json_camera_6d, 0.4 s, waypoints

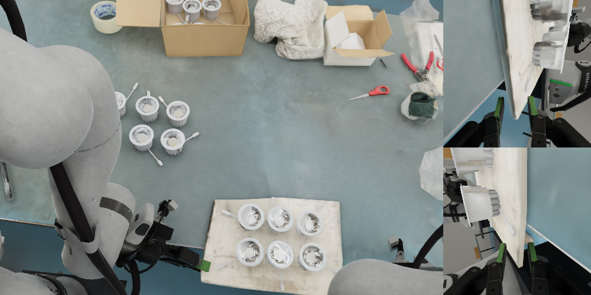R 291 339 838, -93 13 36, 38 45 81, 30. L -50 286 836, 83 44 34, 49 -29 -82, 33. Camera 888, 7 -45 -89
{"right": {"position": [0.291, 0.339, 0.838], "rotation": [0.053, -0.885, 0.463, 0.376, 0.447, 0.812], "gripper": 0.030}, "left": {"position": [-0.050, 0.286, 0.836], "rotation": [0.266, -0.851, 0.454, 0.488, -0.287, -0.824], "gripper": 0.033}}

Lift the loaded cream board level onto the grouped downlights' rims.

{"right": {"position": [0.290, 0.338, 0.840], "rotation": [0.062, -0.889, 0.453, 0.388, 0.440, 0.810], "gripper": 0.000}, "left": {"position": [-0.046, 0.289, 0.838], "rotation": [0.257, -0.855, 0.450, 0.504, -0.279, -0.817], "gripper": 0.000}}
